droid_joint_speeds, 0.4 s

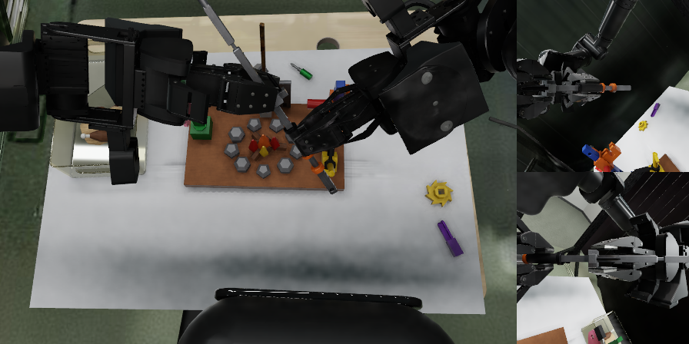R joints -71 -49 63 -106 -94 61 49, 333 -16 305, -44 84 -31, 75 15 -65, 13. L joints -78 63 -66 -114 -55 -49 16, 369 31 358, -2 -97 -26, 75 16 -64, 20. Camera 137 8 821, 29 6 -96, 1 -100 -6

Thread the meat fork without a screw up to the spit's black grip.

[0.00, 0.00, 0.00, 0.00, 0.00, 0.00, 0.00, 1.00, 0.21, -0.01, 0.09, -0.15, -0.05, 0.11, -0.10, 0.86]
